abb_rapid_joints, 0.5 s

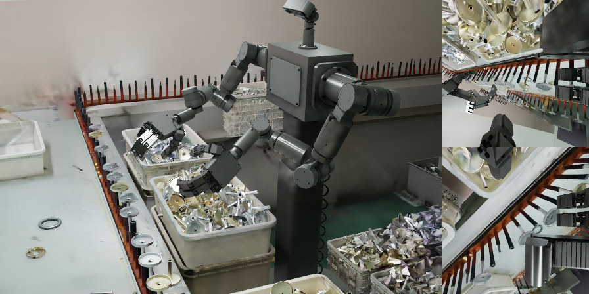R joints -73 59 -144 109 139 21 41, 536 -233 252, 30 -16 -94, -95 -18 -27, 87, tips -59 -44 148, -86 -144 146, -61 -163 144, -6 -90 64. L joints -102 -110 -35 83 -121 90 -146, 470 82 298, 48 -88 -6, 48 32 -82, 90, tips -59 64 141, -77 162 130, -57 190 129, -11 105 32. Camera 940 1680 986, -32 -88 -34, -94 34 0
T_ROB_R: MoveAbsJ [-73.3,58.7,-144.3,109.2,139.3,21.2,40.7], vmax, fine, tool0;
T_ROB_R: g_MoveTo 87.3;
T_ROB_R: Set_thumb [-58.7,-44.5,147.8];
T_ROB_R: Set_index [-85.5,-144.0,146.3];
T_ROB_R: Set_middle [-61.4,-163.3,143.8];
T_ROB_R: Set_ring [-5.6,-90.0,63.6];
T_ROB_L: MoveAbsJ [-102.4,-109.7,-35.2,82.9,-121.1,89.7,-146.3], vmax, fine, tool0;
T_ROB_L: g_MoveTo 89.6;
T_ROB_L: Set_thumb [-58.7,63.7,140.6];
T_ROB_L: Set_index [-77.1,161.7,130.2];
T_ROB_L: Set_middle [-56.7,190.4,128.9];
T_ROB_L: Set_ring [-11.1,104.7,31.9];

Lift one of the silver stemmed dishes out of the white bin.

T_ROB_R: MoveAbsJ [-81.8,38.5,-152.7,132.6,146.2,22.4,36.9], vmax, fine, tool0;
T_ROB_R: g_MoveTo 90.3;
T_ROB_R: Set_thumb [-58.7,-45.0,147.6];
T_ROB_R: Set_index [-85.1,-143.3,146.2];
T_ROB_R: Set_middle [-61.0,-162.7,143.8];
T_ROB_R: Set_ring [-5.6,-90.1,63.9];
T_ROB_L: g_MoveTo 92.7;
T_ROB_L: Set_thumb [-58.7,64.0,140.5];
T_ROB_L: Set_index [-76.9,161.3,130.2];
T_ROB_L: Set_middle [-56.5,190.0,128.9];
T_ROB_L: Set_ring [-11.0,104.7,32.3];
